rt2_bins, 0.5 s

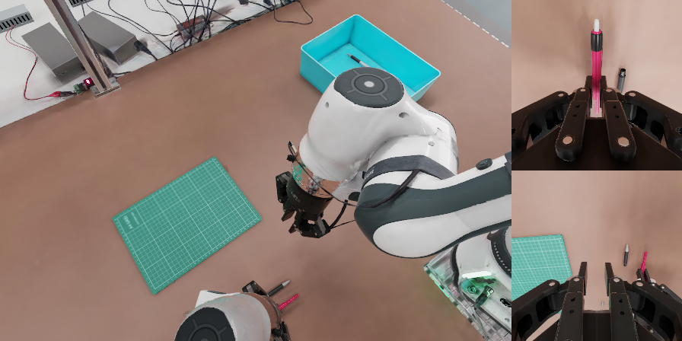R 290 -178 157, 0 18 -98, -100 4 1, 23. L 182 -74 40, 0 -33 -94, 100 -2 1, 9. Camera 153 -4 764, 39 -26 -88, -55 -84 0

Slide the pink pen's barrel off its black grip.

0 130 126 131 128 128 127 189 128 128 121 128 128 128 255
